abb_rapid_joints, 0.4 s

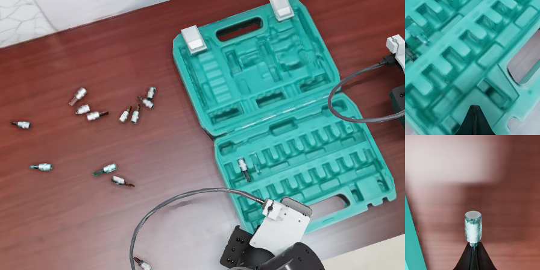R joints -30 101 66 -54 0 -33, 267 -383 48, 1 -1 -100, 5 -100 1, 3. L joints -73 95 42 -1 -19 -24, 164 -113 41, 48 -44 -76, -68 -74 0, 0. Camera 142 -6 769, 26 -7 -96, -29 -96 -1
T_ROB_R: MoveAbsJ [-30.0,100.9,65.6,-54.0,0.4,-32.6], vmax, fine, tool0;
T_ROB_R: g_MoveTo 3.1;
T_ROB_L: MoveAbsJ [-73.0,94.7,42.3,-1.5,-19.1,-24.0], vmax, fine, tool0;
T_ROB_L: g_MoveTo 0.0;

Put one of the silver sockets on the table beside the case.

T_ROB_R: MoveAbsJ [-30.5,103.7,62.8,-49.4,0.5,-33.8], vmax, fine, tool0;
T_ROB_R: g_MoveTo 0.0;
T_ROB_L: MoveAbsJ [-73.0,95.5,41.8,-2.7,-17.5,-23.7], vmax, fine, tool0;
